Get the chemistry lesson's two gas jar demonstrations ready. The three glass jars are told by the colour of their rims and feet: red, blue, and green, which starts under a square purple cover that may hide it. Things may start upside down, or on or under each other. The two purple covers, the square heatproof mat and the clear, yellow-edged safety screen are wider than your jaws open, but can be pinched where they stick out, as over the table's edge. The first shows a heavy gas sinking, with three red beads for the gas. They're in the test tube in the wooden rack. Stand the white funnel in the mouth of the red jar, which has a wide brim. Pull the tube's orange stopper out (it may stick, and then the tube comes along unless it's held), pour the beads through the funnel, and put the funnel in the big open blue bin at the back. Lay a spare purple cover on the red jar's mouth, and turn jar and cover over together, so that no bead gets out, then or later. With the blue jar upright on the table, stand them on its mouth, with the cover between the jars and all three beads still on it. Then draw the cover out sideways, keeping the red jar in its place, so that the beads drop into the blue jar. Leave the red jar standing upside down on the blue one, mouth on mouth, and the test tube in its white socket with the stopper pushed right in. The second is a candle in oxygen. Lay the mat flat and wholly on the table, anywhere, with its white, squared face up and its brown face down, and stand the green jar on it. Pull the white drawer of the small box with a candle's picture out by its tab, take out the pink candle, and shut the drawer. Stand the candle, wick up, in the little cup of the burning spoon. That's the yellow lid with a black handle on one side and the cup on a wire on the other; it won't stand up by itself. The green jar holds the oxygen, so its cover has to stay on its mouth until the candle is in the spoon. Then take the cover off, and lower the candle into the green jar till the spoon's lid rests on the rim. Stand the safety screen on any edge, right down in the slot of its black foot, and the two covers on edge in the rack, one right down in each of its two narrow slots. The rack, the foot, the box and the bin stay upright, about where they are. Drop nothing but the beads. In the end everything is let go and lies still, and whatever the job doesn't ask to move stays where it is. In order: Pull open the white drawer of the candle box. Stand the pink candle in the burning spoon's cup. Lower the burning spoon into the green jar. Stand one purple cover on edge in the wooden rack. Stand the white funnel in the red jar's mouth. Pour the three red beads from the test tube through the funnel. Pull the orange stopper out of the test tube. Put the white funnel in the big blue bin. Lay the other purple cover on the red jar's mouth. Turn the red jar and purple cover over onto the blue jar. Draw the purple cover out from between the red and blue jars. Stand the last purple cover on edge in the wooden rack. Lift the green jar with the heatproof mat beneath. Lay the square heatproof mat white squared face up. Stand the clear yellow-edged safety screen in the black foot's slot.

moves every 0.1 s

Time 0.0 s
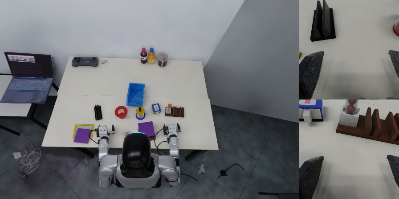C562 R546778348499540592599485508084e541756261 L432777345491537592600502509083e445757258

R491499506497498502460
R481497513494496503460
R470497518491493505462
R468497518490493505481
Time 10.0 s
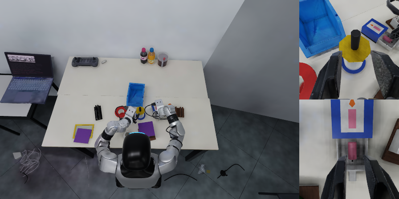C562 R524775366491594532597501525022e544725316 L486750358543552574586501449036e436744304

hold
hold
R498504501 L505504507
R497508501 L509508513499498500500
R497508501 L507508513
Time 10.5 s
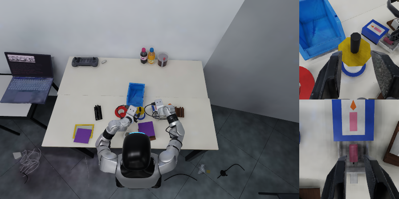C562 R524775367490594533597501525022e544725316 L488752360543552574586500450036e438744305

R498510499 L507508511
R500510497 L506506511501498500500
R500510498 L507506511
R500509497 L506505509
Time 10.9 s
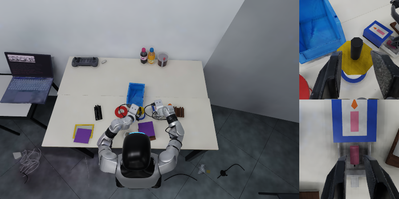C562 R524777367490594533597501525022e544726316 L490754364541552575588500452036e440744306

R499508498 L504503507500499500500
R499509497 L504502506
R499510497 L504502506
R500510497 L504503507
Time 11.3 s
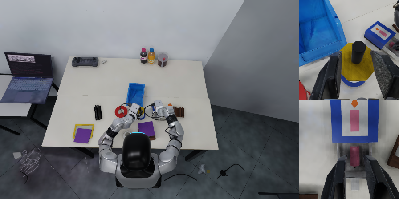C562 R523779367490594533597501525022e544727316 L491756366540553575588500452036e441744307

R500510498 L505502506
R500508498499499499478 L503501504501500500463
R500506497499499499478 L503499502501500500463
R500504497499499499489 L502498501501500500477
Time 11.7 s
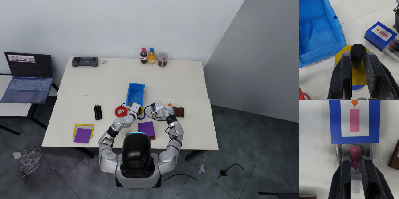C562 R523780367490594533597501525012e543727316 L491757367540553575588500453014e442744307

R500504497499499499489 L501498500501500500486
R500505497499499499489 L501498500501500500486
R500504497 L501498500501500500486
R500504497
R500504496
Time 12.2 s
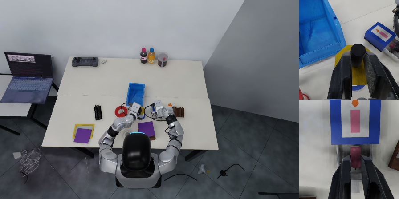C562 R523780367490594534597501525012e543727316 L492757367540553575588500452015e442744307

R500504497
R500504497
R500503497
R500503497
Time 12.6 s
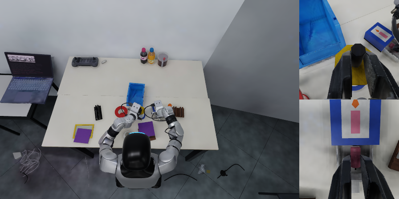C562 R523780367491593534597500526012e543727316 L492756367540552575588500452015e442744307

R500503497
R500503497
R500503497
R500502497
R500503497
R500503497
R500503497
R500503497
R500503497
R500491497
R500480497
R500472496
R499464502502499502490
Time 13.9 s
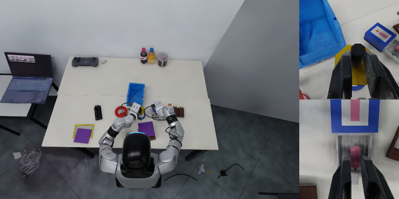C562 R524777364493595529596499526012e545727316 L492756367540552575588500452015e442744307

R499470496505492504490
R502481486506486504490
R503488478508481505490
R499489475508478506490e536493475
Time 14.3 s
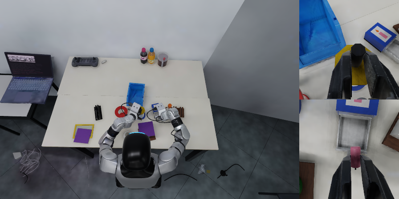C562 R527774357485594530591502541012e553726311 L492756367540552575588500452015e442744307

R501487477509478505490e535487474
R502490478509479504490
R498501483507484504490
R499507493507489503490
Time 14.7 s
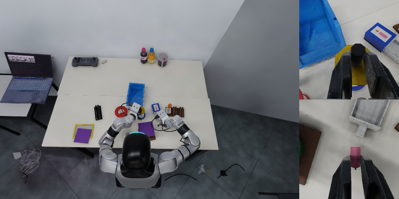C562 R529775347474592529580504560012e562724302 L492756367540552575588500452015e442744307

R496512504506495502490
R499514511506498501490
R498507520505500501490
R498499526505501500490
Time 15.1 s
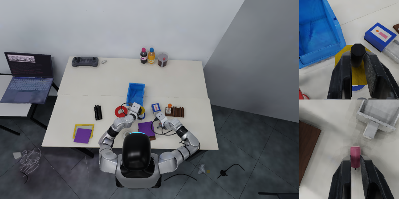C562 R527781348472591529577503563012e562726302 L492756367540552575588500452015e442744307

R497494528504501500490
R497493529504502500490
R498493529503502500490
R498493527503502500490
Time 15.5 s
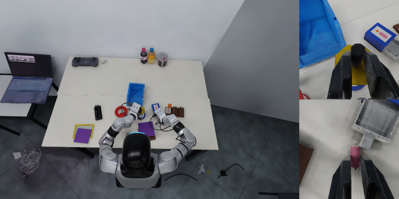C562 R525781355473592529577503563012e557726307 L492756367540552575588500452015e442744307

R500493522504501501490
R500493519504501501490
R499492519504501501490
R497491519504501501490
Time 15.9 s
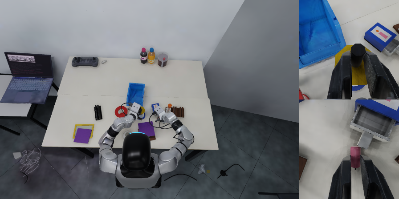C562 R525781359473592529578503563012e555726310 L492756367540552575588500452015e442744307

R499491517504501501490
R499491517505501500490
R498490518505500500490
R497490517505500501490
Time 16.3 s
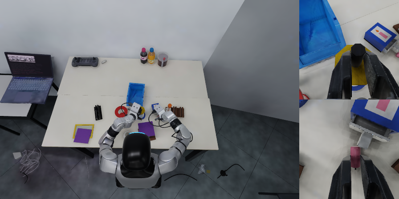C562 R524782362473592529578503563012e553726311 L492756367540552575588500452015e442744307

R499490514504501501490
R500491511504501501490
R499490510504500501490
R499490510504500501490
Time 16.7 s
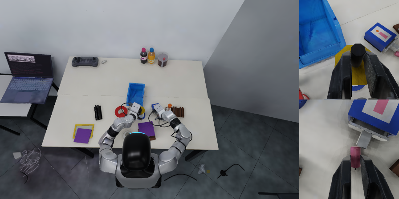C562 R524781362473592530578503563012e552726312 L492756367540552575588500452015e442744307

R499490510505500501490
R500492508504500501490
R499494505
R500496503
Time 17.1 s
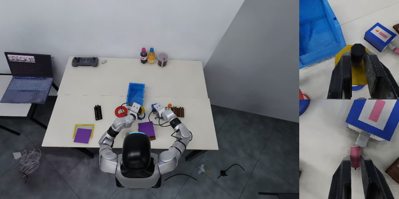C562 R524780364472591532578502563012e552725312 L492756367540552575588500452015e442744307

R500497502
R500498501
R500498501
hold
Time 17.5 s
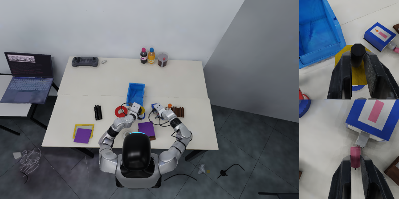C562 R524779364472590532578501563012e553725312 L492756367540552575588500452015e442743308

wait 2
R502497491 L500493500
R504494482 L500485500
R504480478500499500490 L501473500
R500470478499497501490 L502465499
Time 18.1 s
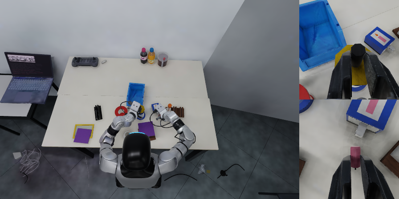C562 R527774361473590535577499563012e557723308 L491750368539552576588501453015e443741310

R498472484504491500490 L502462499
R497482489508486499490 L501462498
R495490493511482498490 L502467496499505499490
R497494494512482497490 L503472493499509498490e489477510
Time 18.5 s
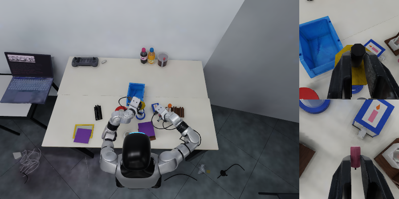C562 R526766358468586541567490574012e562719304 L492736367542550575587501451015e446735315

R498496494512481497490 L505478491501515497490e479478505
R498496494512481497490 L508482489501519496490
R498495495512481497490 L514483485502523495490
R498496495512481497490 L511480486503522496490
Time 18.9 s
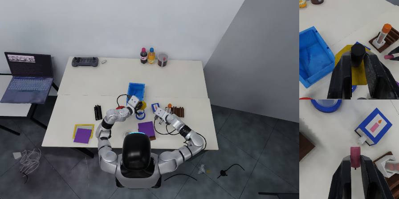C562 R525763357461580546549476584012e566717299 L494730363560547565574498433015e439728316

R499496495512482497490 L507480485503522497490
R499495495513482497490 L506480485503522498490e481479497
R499495495513482497490 L503480484503522499490e481477497
R499495495513481497490 L503480483502522499490
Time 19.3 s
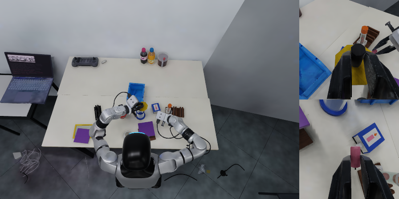C562 R525759356453573549529460587012e569715294 L496723357577544547553499415015e433722315

R499495495513481497490 L501481482501522500490
R501496496512482496490 L498482483501521501490
R502496496512483496490 L495482482500520502490
R502496496512483497490 L494483481500520503490
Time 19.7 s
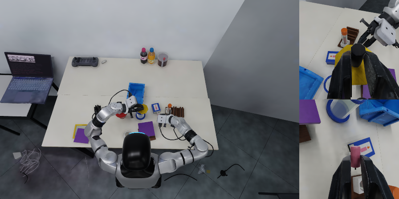C562 R523756356444566550507444583012e570714292 L496717349586545525528501404015e429714314

R503496495512482497490 L491483481499520504490
R503496496512482497490 L489483481498519505490
R503495496512483497490 L488485483497517506490
R503495496513483497490 L488486484497516506490
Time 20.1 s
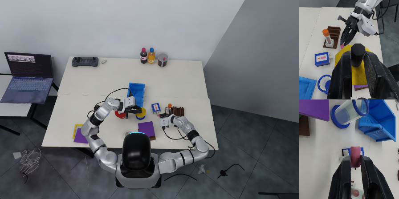C562 R523753354435561546487431572012e570714291 L493711341586551502503501400015e428706314

R502495496513483497490 L489489488497512505490
R502495496512483498490 L490491491498509504490
R502494497512483498490 L493494497498504502490
R502493497513483498490 L495496501
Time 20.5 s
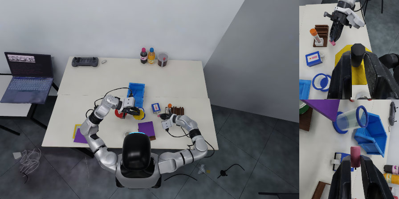C562 R523750353427556540470422554012e569716293 L491709337583555491490498400015e429702313

R502492497513484498490 L497497504
R503493497512484498490e494511509 L498496504
R502493497513484499490e493512511 L497496505
R502492497514485499490 L498496504
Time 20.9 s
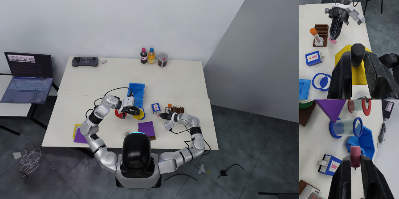C562 R522747352421552533458415532012e567719296 L491708338583555491491498400015e429702313

R501492496515485500490 L498497503
R499491497516486501490 L499498502
R498492497516487502490
R498492496517489502490
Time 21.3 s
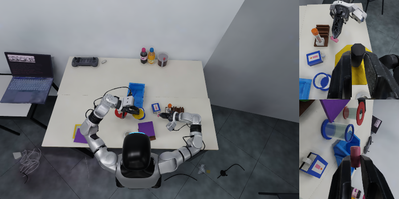C562 R521743351415545528455411506012e565721300 L490708338583554492492498400015e429702313

R495491497518490504490
R494490497519491505490
R493490497519491506490e501504496
R493490497520491506490e504500494
